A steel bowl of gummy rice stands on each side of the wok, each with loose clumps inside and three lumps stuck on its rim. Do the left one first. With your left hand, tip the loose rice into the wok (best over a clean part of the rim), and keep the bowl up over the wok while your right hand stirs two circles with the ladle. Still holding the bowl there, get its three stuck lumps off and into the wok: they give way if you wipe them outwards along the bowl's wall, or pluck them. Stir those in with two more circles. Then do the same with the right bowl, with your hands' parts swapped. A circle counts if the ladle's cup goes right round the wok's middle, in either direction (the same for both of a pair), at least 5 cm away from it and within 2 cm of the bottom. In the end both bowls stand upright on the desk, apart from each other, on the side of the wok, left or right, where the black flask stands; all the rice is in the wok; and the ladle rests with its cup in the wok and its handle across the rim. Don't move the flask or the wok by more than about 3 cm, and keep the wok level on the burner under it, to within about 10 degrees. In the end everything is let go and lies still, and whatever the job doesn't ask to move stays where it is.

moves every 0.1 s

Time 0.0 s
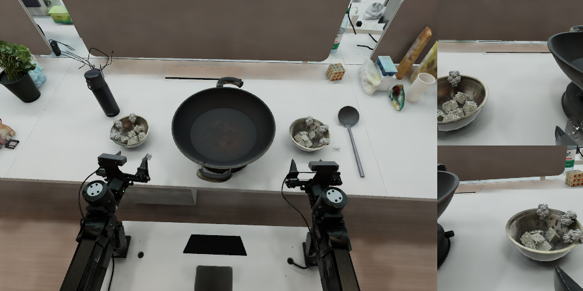C556 R568679353497512599600508502089 L429678361521509597598496479090

R509502503494503497494
R517503507488506494494
R525501511483507491487
R530502514481507489490
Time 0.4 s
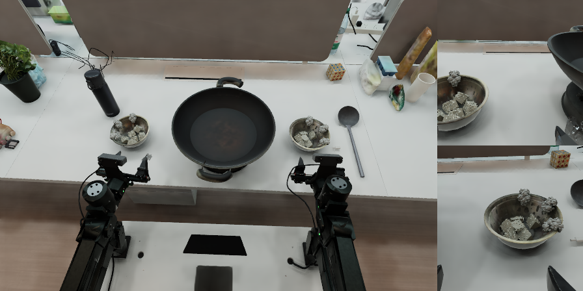C556 R576681356507530595600501492077 L429678361521509597598496479090

R533504518479505489485
R534505520478503491489
R535505524479501493483
R538506525480499495488
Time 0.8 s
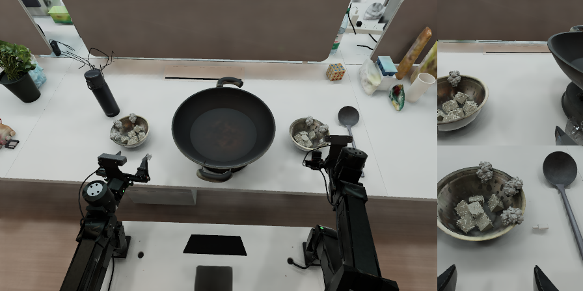C556 R591684364517557581599489487056 L429678361521509597598496479090

R541508527482496497482
R543508529483494499487
R546510531486491501487
R548511532488490503492
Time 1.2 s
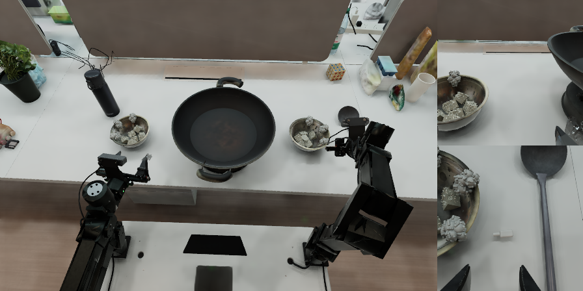C556 R611688376513573567599488494036 L429678361521509597598496479090

R549511533492487504500
R548510533496486505500
R545509531501485505500
R541508529503485505500
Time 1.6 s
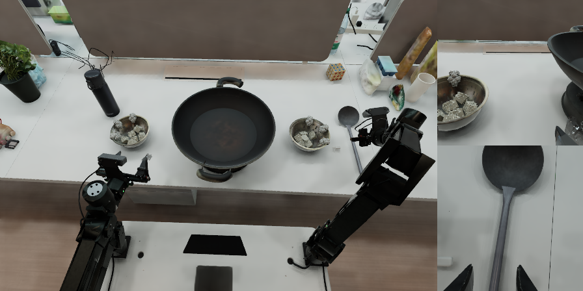C556 R633693389500577564599493509034 L429678361521509597598496479090

R529505522504487504500
R518503515505490503500
R505500508504493502500
R498498504502496502500
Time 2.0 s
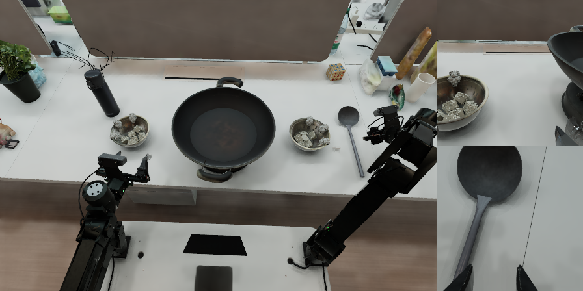C556 R641695393492575566598495517034 L429678361521509597598496479090

R496496502501497501500
R496497502
R495498501
R495498501
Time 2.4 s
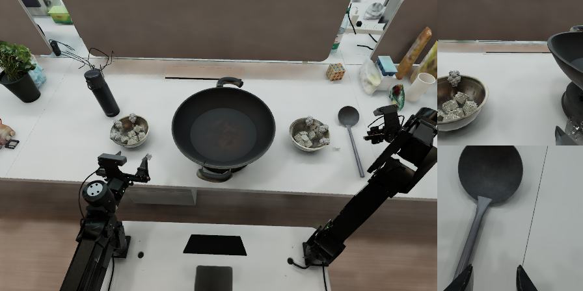C556 R641695393492574566598494518034 L429678361521509597598496479090

R496498501
R496498501
R496498501
R496498501
R496498501
R497498501
R498498501
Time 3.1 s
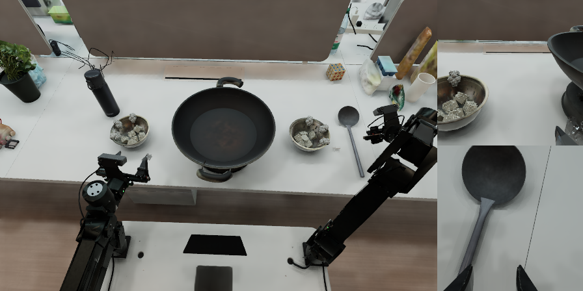C556 R641695393491574567598495519034 L429678361521509597598496479090

R498499501
hold
hold
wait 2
R495509501499505502500
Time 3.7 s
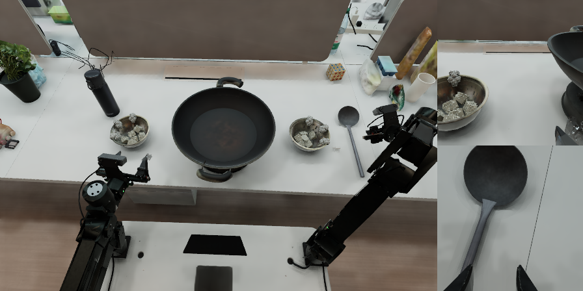C556 R640695393490574567598496519034 L429678361521509597598496479090

R489519502498510502500
R486526503496514502500
R488525504497516501500
R492521504498515501500
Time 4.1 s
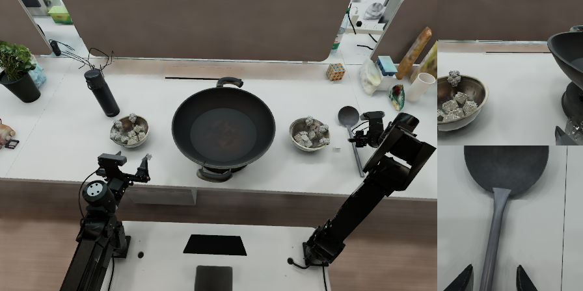C556 R633706394496577563600501505034 L429678361521509597598496479090

R495518504498514500500
R499514503499510499500
R502513501500506499500
R504513501500503499500
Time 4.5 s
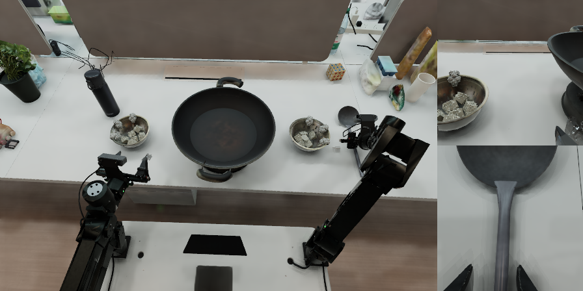C556 R630712396500578563600502497034 L429678361521509597598496479090

R505515500
R504509499500502499466
R503507497499502499466
R501507495497502500481
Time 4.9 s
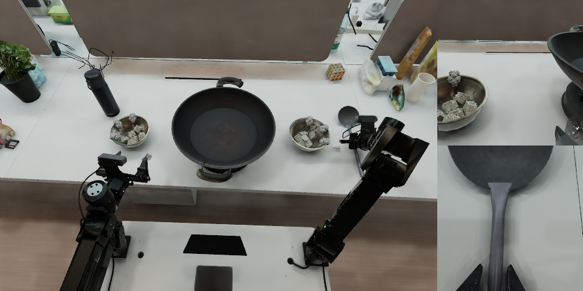C556 R631713397502576565600501497020 L429678361521509597598496479090

R501507495497502500481
R501508495497502500481
R501495491497502500490
R502482488497502500490
R500475487497502500490
R504470491
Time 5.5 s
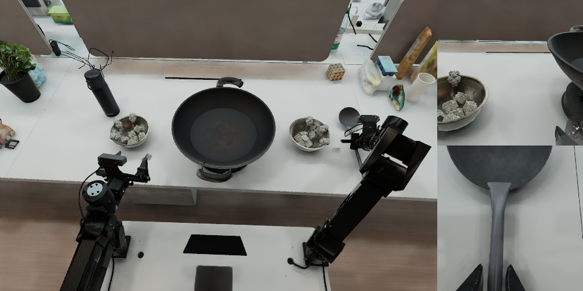C556 R630708393500579561600503495020 L429678361521509597598496479090

R504478497
R504489499
R503496500
R503495501
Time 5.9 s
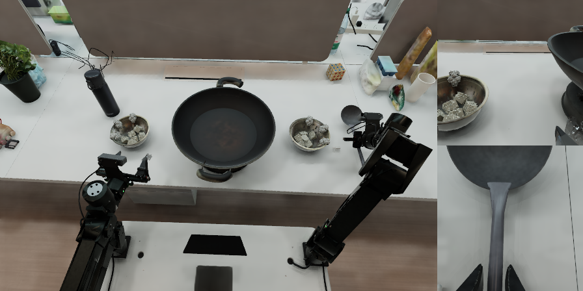C556 R630705392501579561600503495020 L429678361521509597598496479090

R504495502
R504495502
R504495502
R504495502
R504495502
R504495502
R504495502
R504496501
R503496501
R502496501
R501497501
R501498501
R501498501
R501498501
R501498501
R501498501
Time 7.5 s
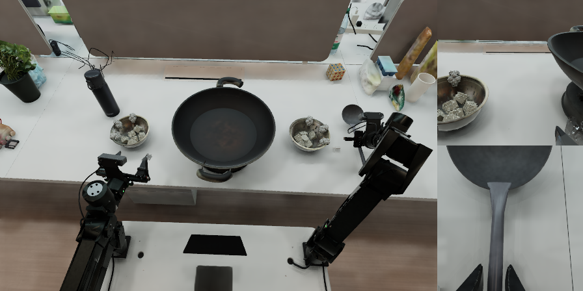C556 R631704392502579562600502494020 L429678361521509597598496479090

R501498501
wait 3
R489491498501500499490
R478483494502501498490
R462473491503501497490
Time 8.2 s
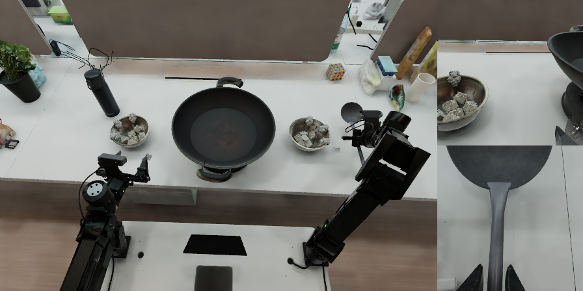C556 R626699390505577563600498494020 L429678361521509597598496479090

R452469488503501497490
R447468487504501497490
R446470485504502498490
R445473484505502499490
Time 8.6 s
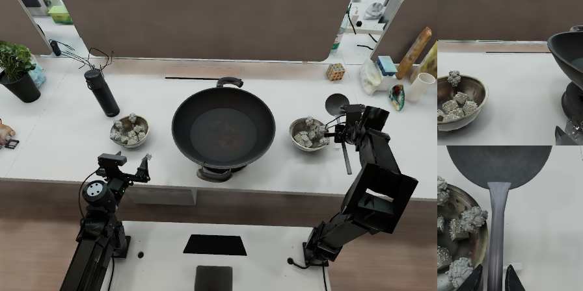C556 R604684386509572569600493495020 L429678361521509597598496479090

R445474485506501500490
R445475486506500502490
R445476487506499503490
R444477487505498505490
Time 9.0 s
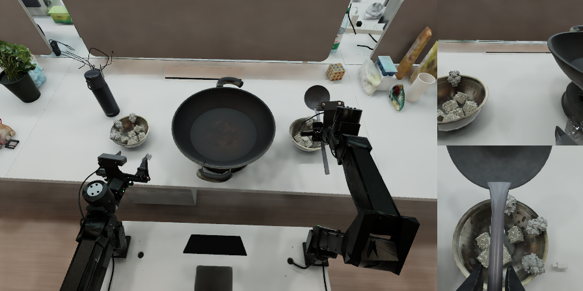C556 R581672382505564576600494499020 L429678361521509597598496479090

R444478488503497506490
R443481489501496506490
R442481491500496506490
R440485493497496506490
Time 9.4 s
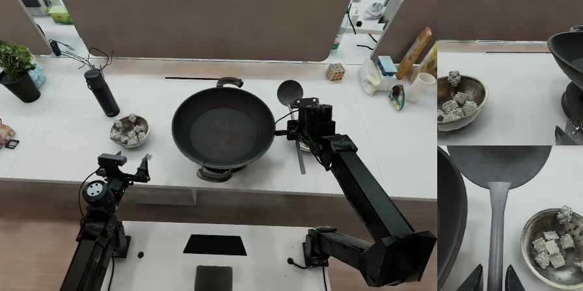C556 R556663378493562578600501509020 L429678361521509597598496479090

R439490494494497505490
R439502494490497501490
R439510494488497498490
R446518495488499495490
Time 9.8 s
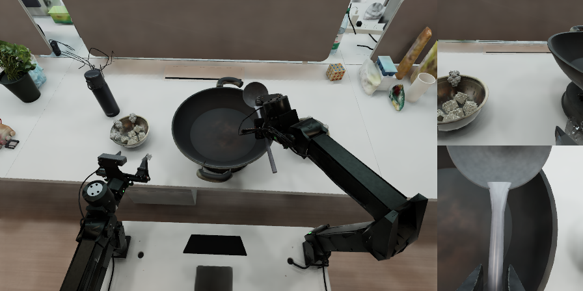C556 R530663377484571569598504518020 L429678361521509597598496479090

R452523495488500493490
R470525495488501492490
R484525495488502493490
R497526496487503494490
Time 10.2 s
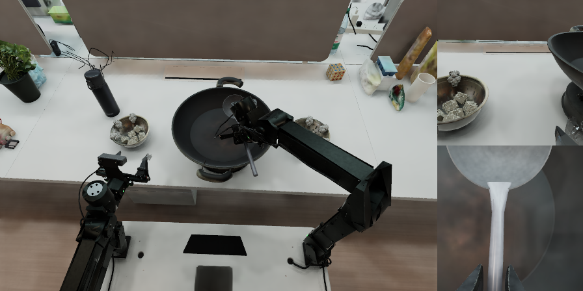C556 R518671375489582556598500520019 L429678361521509597598496479090

R502528496485502495490
R503526495485501496490
R504523495487501496490
R504515497492501497490
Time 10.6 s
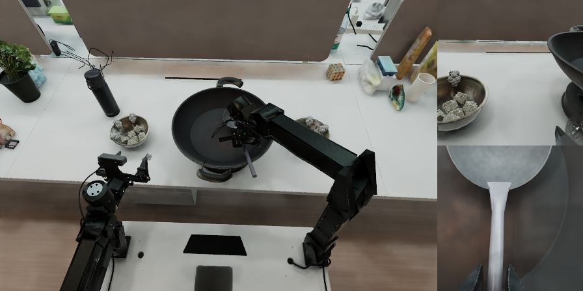C556 R518679374491590543598500519019 L429678361521509597598496479090

R503508498496501498490
R502503499499501498517
R502503500499501498517
R503504499499501498513
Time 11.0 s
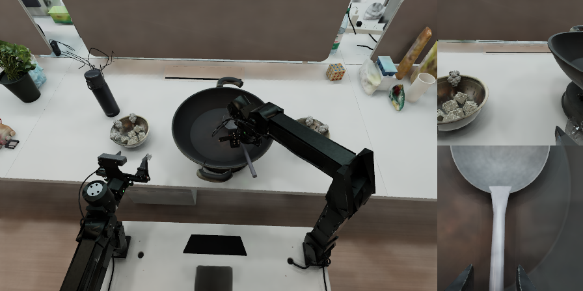C556 R518679374491591541598501519034 L429678361521509597598496479090

R503505498
R503506498499501497500
R504506498499501497500
R504506499499501498500
R504506499499501498500
